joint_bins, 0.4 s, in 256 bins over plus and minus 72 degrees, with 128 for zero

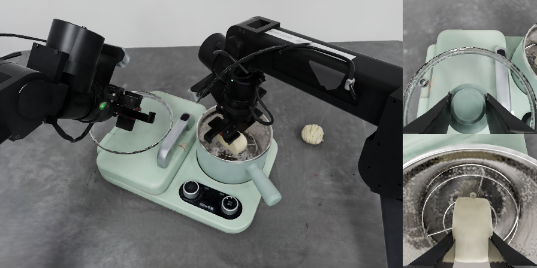R joints 34 120 110 -74 -1 -8, 359 -64 117, 5 2 -100, 69 -73 2, 27. L joints -27 79 72 -40 0 -1, 345 136 226, 60 -27 -76, -42 -91 0, 30. Camera -40 17 629, 62 -2 -78, -3 -100 0

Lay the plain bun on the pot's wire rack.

128 127 127 129 128 128 130 128 128 128 128 128 128 48
